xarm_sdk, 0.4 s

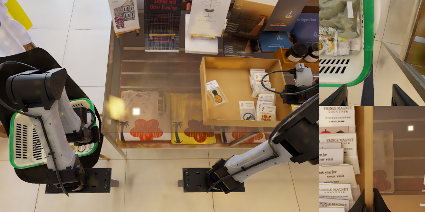R 301 -514 61, 42 2 -91, -1 -100 -2, 6. L 188 254 -166, 18 4 -98, 20 -98 0, 47. Camera -22 -9 752, 37 -4 -93, -1 -100 4
right.set_servo_cartesian([301.3, -514.1, 61.1, -178.5, -24.6, -1.4])
right.set_gripper_position(52)
left.set_servo_cartesian([187.9, 253.8, -166.2, 179.9, -10.8, 11.9])
left.set_gripper_position(404)

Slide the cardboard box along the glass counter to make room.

right.set_servo_cartesian([296.6, -544.2, 69.2, -179.4, -24.6, 0.0])
right.set_gripper_position(41)
left.set_servo_cartesian([188.7, 254.3, -166.2, 180.0, -10.9, 12.0])
left.set_gripper_position(395)
